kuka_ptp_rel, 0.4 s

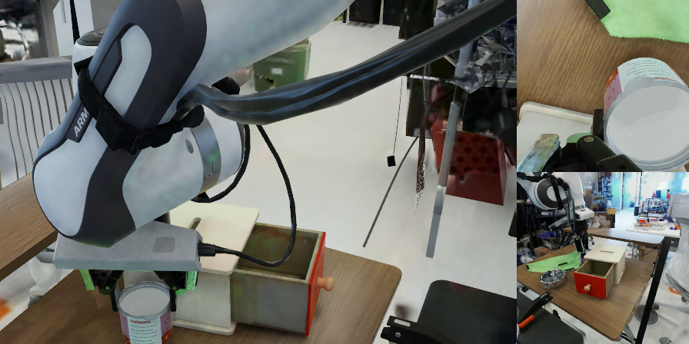R joints 28 45 -29 -108 29 150 43, 642 -14 75, 7 -8 -99, 87 48 2, 66. Camera 258 426 571, 40 -78 -48, -89 -46 0

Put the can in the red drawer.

PTP_REL {A1 0.52, A2 -10.51, A3 -1.77, A4 -4.38, A5 -7.77, A6 -2.98, A7 -10.96}
GRIP(26.4)
